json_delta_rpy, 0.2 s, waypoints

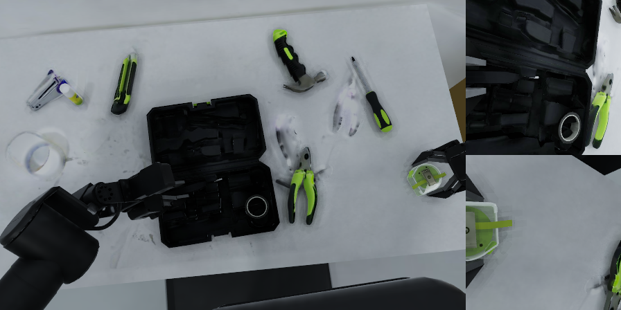R 253 -391 19, -13 48 -86, 96 27 0, 61. L 276 145 34, 13 -60 -79, -98 -21 0, 25. Camera 157 40 835, 23 -2 -97, -10 -99 0

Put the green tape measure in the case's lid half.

{"right": {"grip": 0.19}, "left": {"position": {"x": -1.8, "y": 0.5, "z": -0.3}, "rotation": {"roll": 0.1, "pitch": 0.0, "yaw": 0.4}, "grip": 0.25}}
